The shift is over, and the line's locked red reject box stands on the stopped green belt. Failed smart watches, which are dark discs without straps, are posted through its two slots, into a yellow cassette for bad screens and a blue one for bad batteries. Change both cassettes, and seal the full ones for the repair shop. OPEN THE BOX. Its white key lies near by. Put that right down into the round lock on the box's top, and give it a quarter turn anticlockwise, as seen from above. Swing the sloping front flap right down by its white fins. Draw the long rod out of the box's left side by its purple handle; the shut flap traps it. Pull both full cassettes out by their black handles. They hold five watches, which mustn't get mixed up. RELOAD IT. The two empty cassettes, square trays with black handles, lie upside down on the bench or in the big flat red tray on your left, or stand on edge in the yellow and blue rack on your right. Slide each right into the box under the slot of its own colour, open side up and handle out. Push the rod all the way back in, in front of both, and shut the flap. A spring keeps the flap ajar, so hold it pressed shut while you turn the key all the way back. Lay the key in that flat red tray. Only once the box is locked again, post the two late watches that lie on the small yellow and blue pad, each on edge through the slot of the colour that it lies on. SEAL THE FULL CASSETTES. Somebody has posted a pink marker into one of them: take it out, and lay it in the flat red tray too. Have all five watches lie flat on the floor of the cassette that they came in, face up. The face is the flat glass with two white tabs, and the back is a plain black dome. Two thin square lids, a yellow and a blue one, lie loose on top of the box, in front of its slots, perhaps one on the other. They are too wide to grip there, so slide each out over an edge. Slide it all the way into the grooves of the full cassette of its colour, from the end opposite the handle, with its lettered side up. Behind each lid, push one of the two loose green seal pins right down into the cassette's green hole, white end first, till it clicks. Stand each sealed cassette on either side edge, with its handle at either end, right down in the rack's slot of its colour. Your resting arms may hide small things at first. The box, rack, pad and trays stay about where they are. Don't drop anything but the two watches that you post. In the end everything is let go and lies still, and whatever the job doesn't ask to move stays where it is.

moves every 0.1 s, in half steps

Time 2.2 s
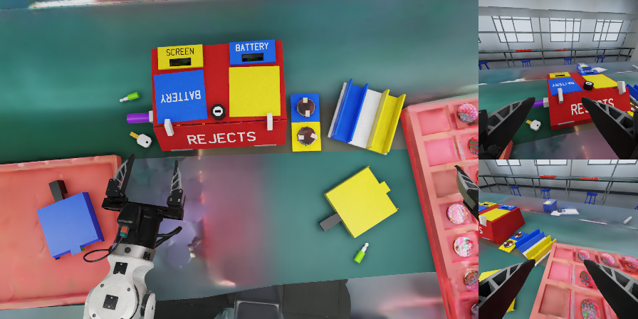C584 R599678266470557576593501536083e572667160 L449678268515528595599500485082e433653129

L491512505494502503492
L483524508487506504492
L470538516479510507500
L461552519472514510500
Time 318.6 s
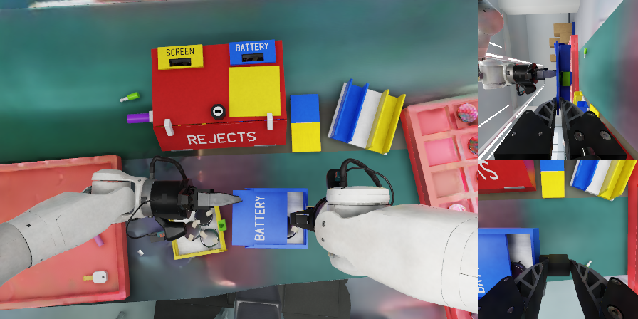C584 R530686239500600500600500499032e569555225 L491683250600500498500600502003e393621217

L512500500
L516500498
L512500500
L506500499
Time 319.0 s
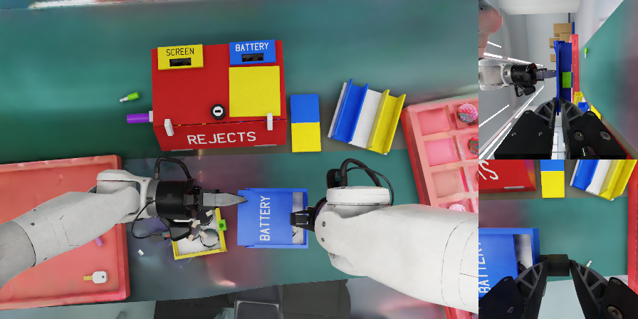C584 R530686239500600500600500499032e569555225 L493683249600500498500600502003e393622218

hold
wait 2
L500500500500500498514
L500500500500500498509
L500502500500500500506
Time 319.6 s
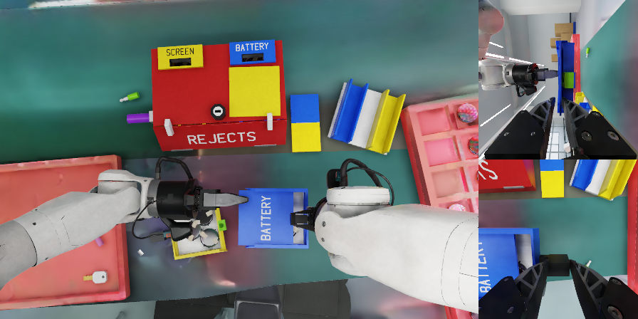C584 R530686239500600500600500499032e569555225 L494682249600499498501600502011e393622218

L498506500
L498504500
hold
L482502502
L467502502
L466500501
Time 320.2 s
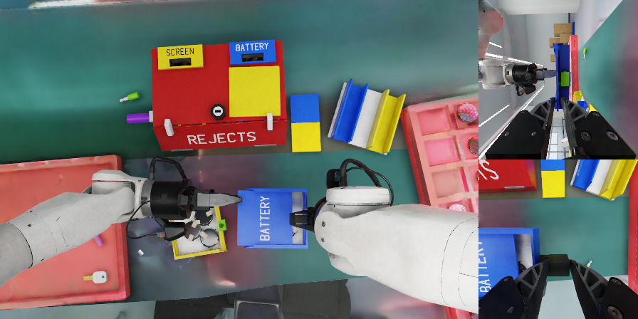C584 R530686239500600500600500499032e569555225 L490683249600500498500600502010e392621217

L474496500
L485502490500500498520
L495508477500500498520
L500510470498500498511
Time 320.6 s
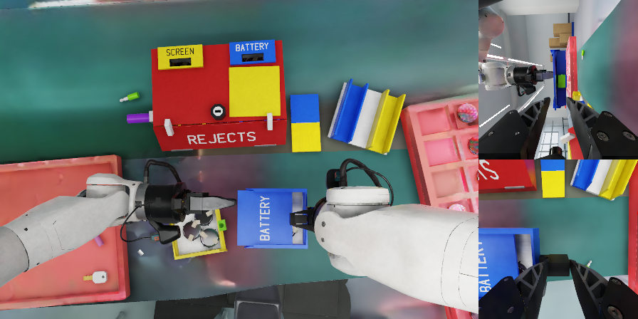C584 R530686239500600500600500499032e569555225 L487685247600500498500600503029e392621216

L500508474
L499504478
L500502482
L500502484
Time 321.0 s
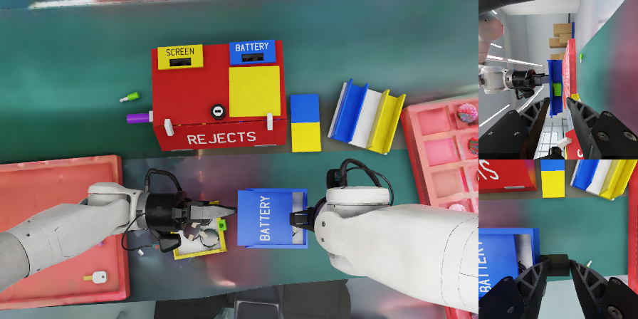C584 R530686239500600500600500499032e569555225 L487687243600500498500600502030e391622215

L500502484
L500502484
L500500484
L499498490
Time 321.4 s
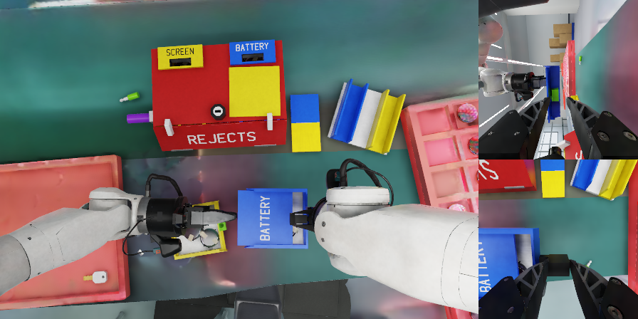C584 R530686239500600500600500499032e569555225 L487688241600500498500600502030e391623214

L501496496
L500494498
L500494498
L500496498
L500496498
hold
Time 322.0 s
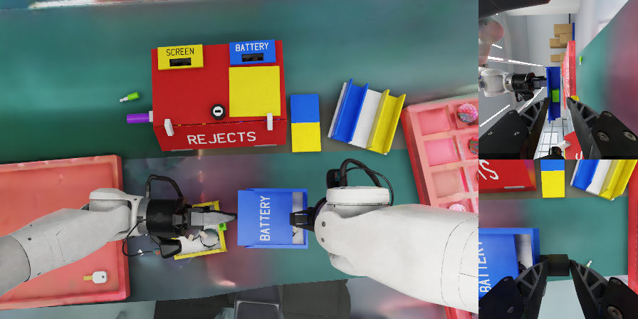C584 R530686239500600500600500499032e569555225 L487688240600500498501600502030e391623214

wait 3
L502502500
L504502499
L522502499
L540500501
L542496500
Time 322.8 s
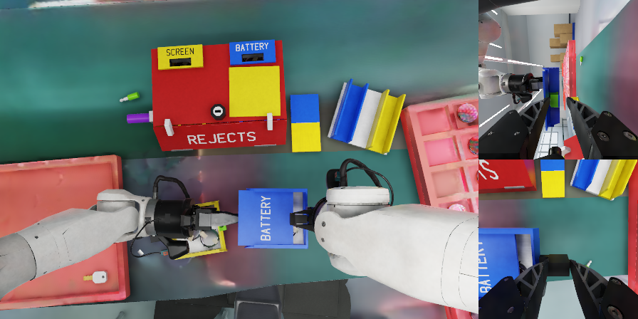C584 R530686239500600500600500499032e569555225 L492688240600500498500600502030e392624215

L532496500
L506494501
R494498501 L490492501
R492498501 L482492500
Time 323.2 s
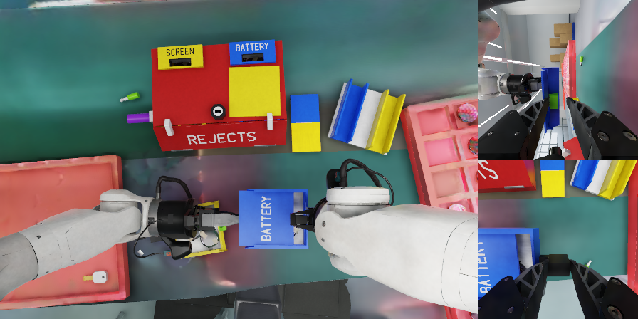C584 R530686239500600500600500499032e569555225 L492688240600500498500600502029e392624216

L484496502
L489498505
L489498505
L486498502
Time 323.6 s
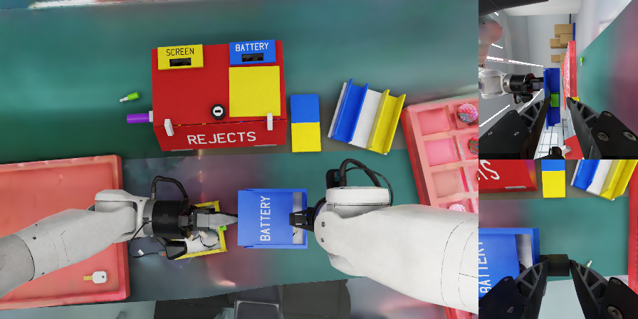C584 R530685239500600500600500499032e569555225 L490687240600499498501600502029e392623215

L483500504
L485500504
L489500505
L494500503
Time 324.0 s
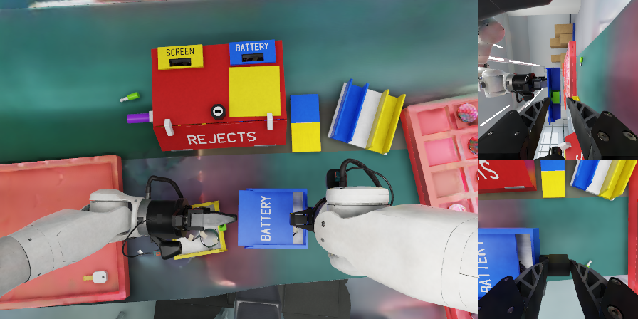C584 R530685239500600500600500499032e569555225 L487687240600499498501600502029e391623214

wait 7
L506502499
L512502498
L529500498
L541498497
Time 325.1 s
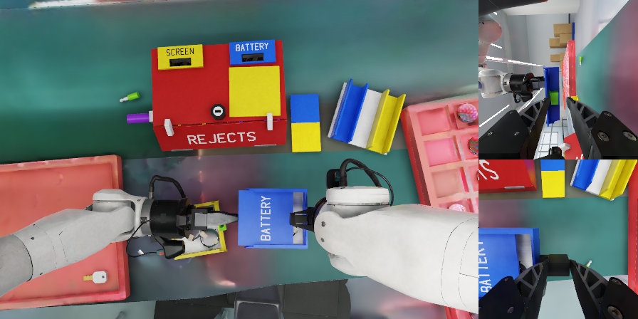C584 R530685239500600500600500499032e569555225 L490688240600500498500600502029e392623215

L541496497
L533496498
L508494499
R494500499 L492492497
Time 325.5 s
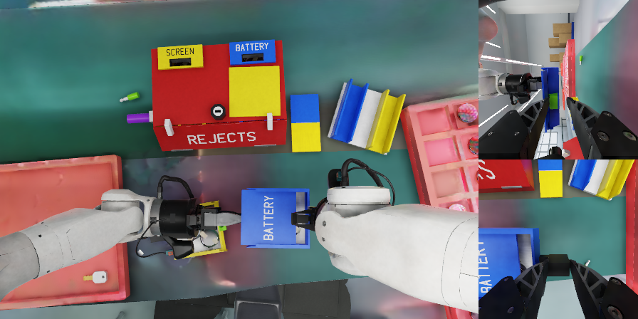C584 R531686239501600500600499499032e569555225 L493688240600501499500600502029e393624216

R494500501 L484492498
L484496498
L490498501
L492498501
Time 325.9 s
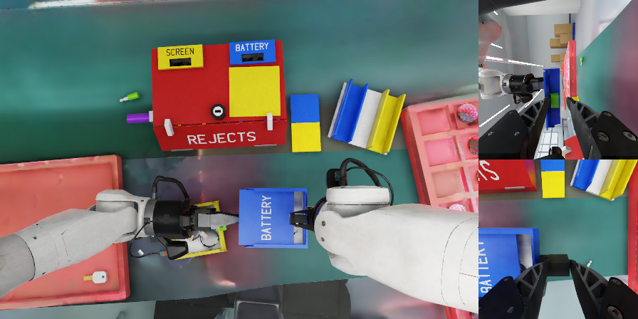C584 R530685239500600500600500499032e569555225 L491688240600499498501600502029e392623215

L488498500
L486498502
L486500502
L492500501
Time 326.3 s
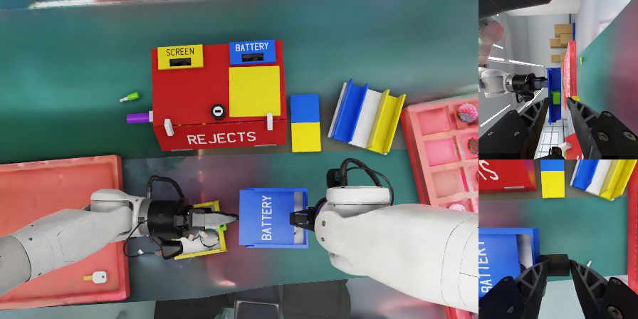C584 R530686239500600500600500499032e569555225 L488687240600499498501600502029e391623214

hold
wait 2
L506502501
L510506503
L526504503
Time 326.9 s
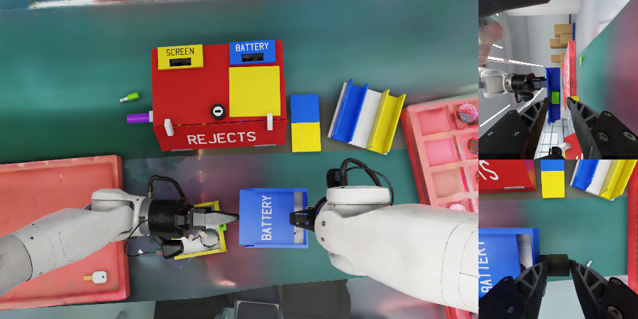C584 R530686239500600500600500499032e569555225 L489688240600500498501600502029e392623215

L538502501
L536496499
L529496498
L506496499
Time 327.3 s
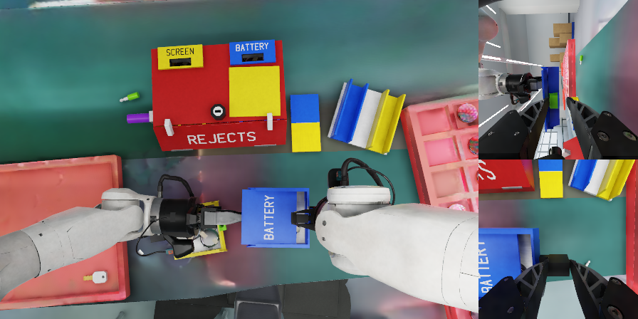C584 R531686239501600500600499499032e569555225 L494689241600500499500600502029e393624216

R494498499 L492494497
R494498499 L486494498
L486496500
L490498501
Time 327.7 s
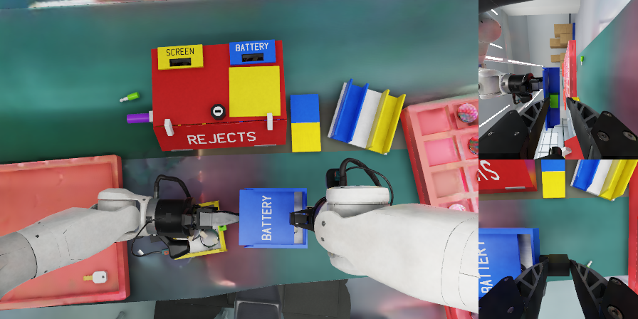C584 R530685239500600500600500499032e569555225 L491688240600499498501600502029e392624216

L490500501
L488500500
L484500502
L486500500
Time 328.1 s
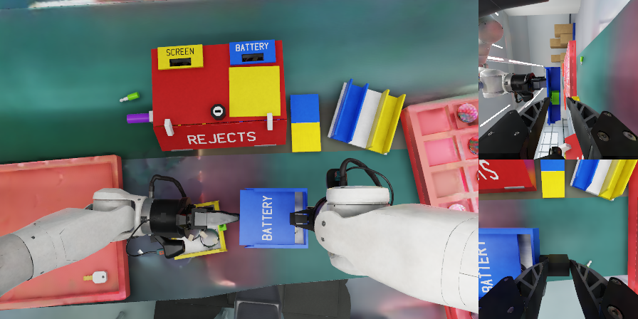C584 R530686239500600500600500499032e569555225 L489687240600499498501600502029e392623215

L492502501
hold
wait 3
L504496499
L508494499
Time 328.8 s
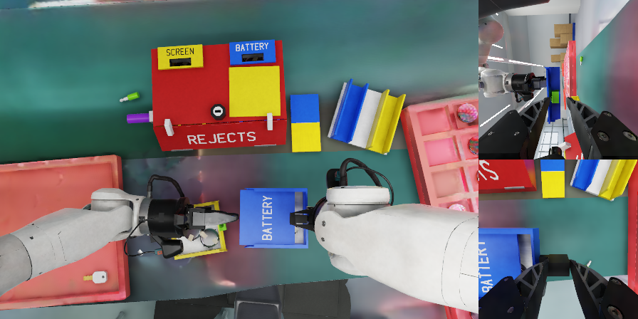C584 R530685239500600500600500499032e569555225 L488687240600499498501600502029e391623215

L522494499
L534496501
L536496499
L529498498
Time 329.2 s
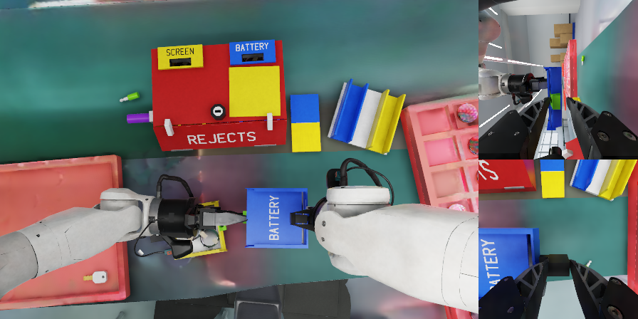C584 R530685239500600500600500499032e569555225 L494687240600500498500600502029e393623216

L504500499
L488498500
L480500501
L482500502
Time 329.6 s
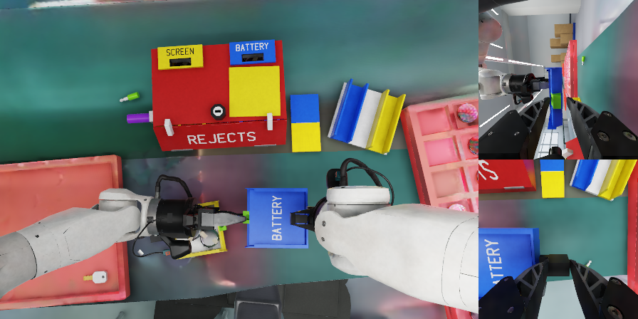C584 R530685239500600500600500499032e569555225 L492687240600499498501600502029e392623216

L488500500
L490500501
L488500500
L484500502
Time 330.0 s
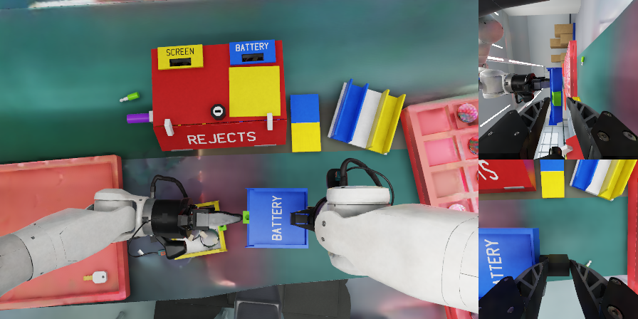C584 R530685239500600500600500499032e569555225 L490687240600499498501600502029e391623215

L486500502
L492502501
hold
hold
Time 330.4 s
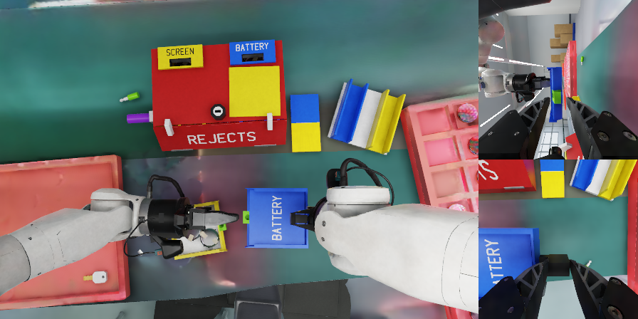C584 R530685239500600500600500499032e569555225 L488687240600499498501600502029e391622215

hold
L518500500
L538500499
L533498498
L522498499
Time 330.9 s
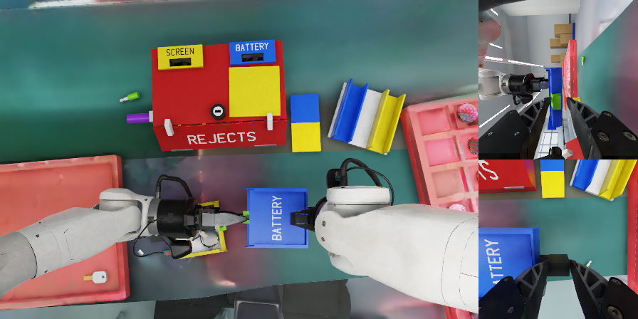C584 R530685239500600500600500499032e569555225 L493687240600499498501600502029e393623216

L522500501
L518498498
L508498499
L492498499
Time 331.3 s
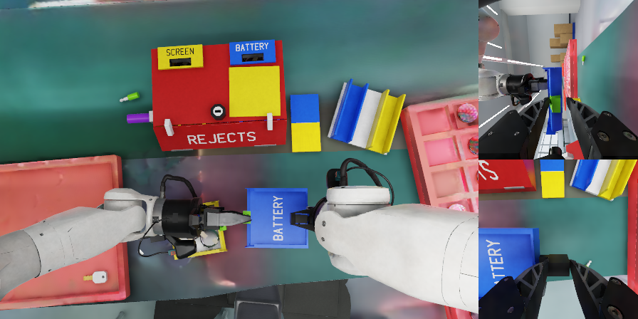C584 R530685239500600500600500499032e569555225 L495687240600499498501600502029e393624217

L482498500
L478500501
L482500502
L490500501
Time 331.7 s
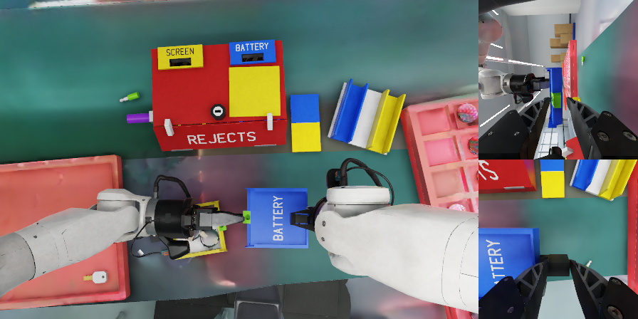C584 R530685239500600500600500499032e569555225 L491687240600499498501600502029e392623216

L490500501
L488500500
L484500502
L486500502
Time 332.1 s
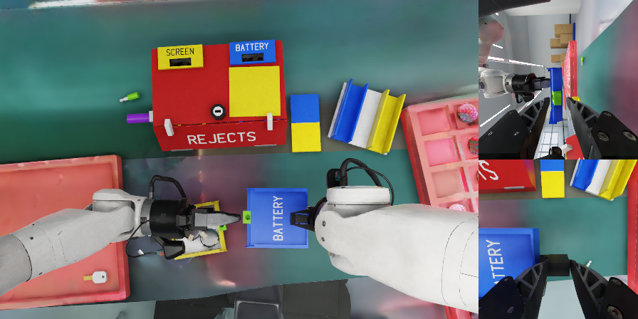C584 R530685239500600500600500499032e569555225 L489687240600499498501600502029e391622215

L492500503
hold
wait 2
R502512498500508500490
R504524499500514500490
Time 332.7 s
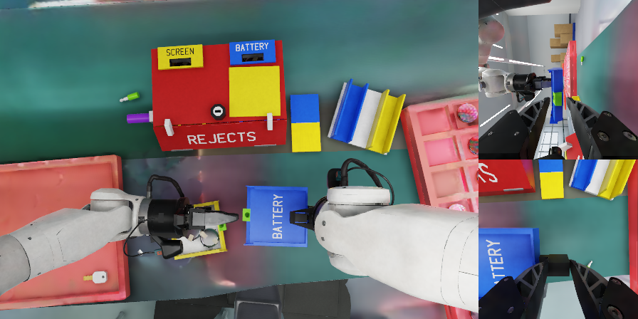C584 R530687239500600501600500496032e568555226 L488687240600499498501600502029e391622215

R507530495498514500490e464502515
R506530497498514500490e453498516
R512528500500514498490
R510530499500516498490
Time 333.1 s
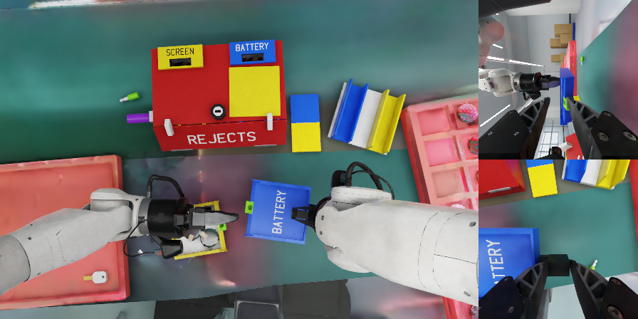C584 R531692239499600501599501485032e563557229 L488687240600499498501600502029e391622215

R507532495500516500490e469512518
R504524497500512500490e460504513
R512524498498510498490
R510528499500514498490
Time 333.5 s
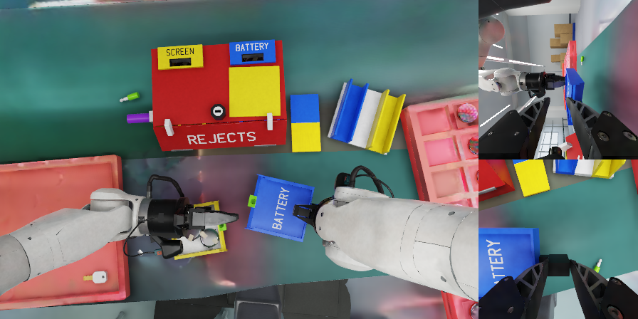C584 R532697238499600501597501475032e559559232 L488687240600499498501600502029e391622215

R508532497500516500490
R506530497498514500490e481520518
R506524497498512500490e476514513
R506522499500510498490
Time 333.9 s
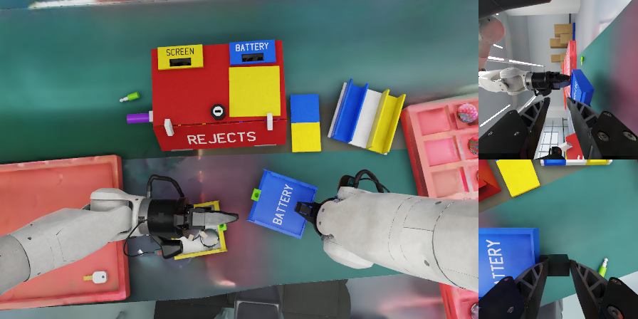C584 R533703238499600501594501466032e557563235 L488687240600499498501600502029e391622215

R508524499500512498490
R506526497500510500490
R506524497500510500490
R506520497498508500490
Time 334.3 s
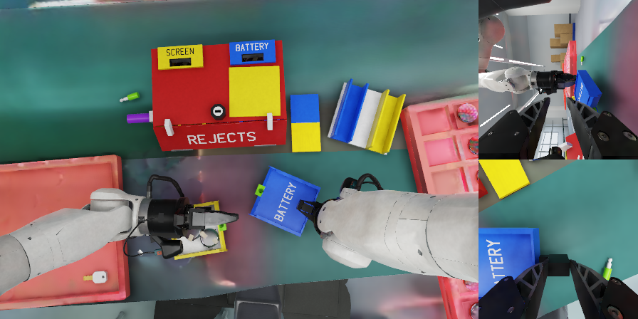C584 R533707238499600501591501459032e557567238 L488687240600499498501600502029e391622215

R504518499498508500490
R502512500
R502512498
R502512500
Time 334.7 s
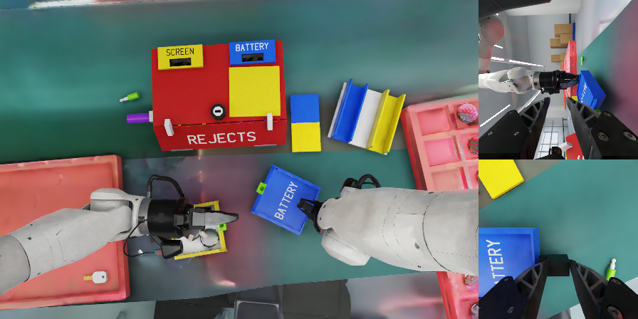C584 R534709238499600500590501457032e557570239 L488687240600499498501600502029e391622215

R502514498
R502512500
R502512500
R502512500
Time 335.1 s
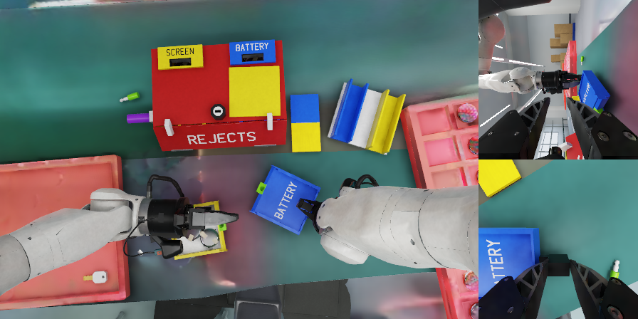C584 R534712238499600500590501456032e557572240 L488687240600499498501600502029e391622215

R502512500
R504508499
R504508501
R502510500e487506504
